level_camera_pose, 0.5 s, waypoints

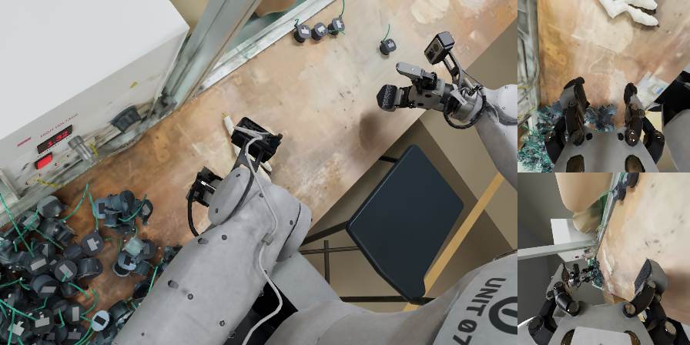R 563 645 368, -88 38 29, 37 93 -7, 120. L 219 681 111, 11 97 24, 90 1 -44, 66. Camera 764, 39 90 21, 92 -40 0
R641661342412538529537593493120 L555670278511597524590501456066

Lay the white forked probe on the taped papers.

R641661342412538529537592493120 L563673292501596527600501493057
